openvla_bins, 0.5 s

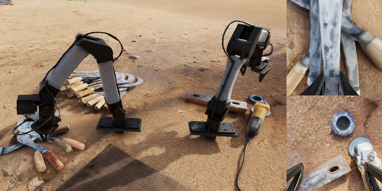R 612 -108 1141, 19 74 65, 61 43 -67, 97. L -419 180 876, -26 81 52, 35 -42 84, 22. Camera 701, 0 -84 -54

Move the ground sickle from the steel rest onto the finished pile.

128 128 128 128 128 128 255 128 139 135 128 129 127 0
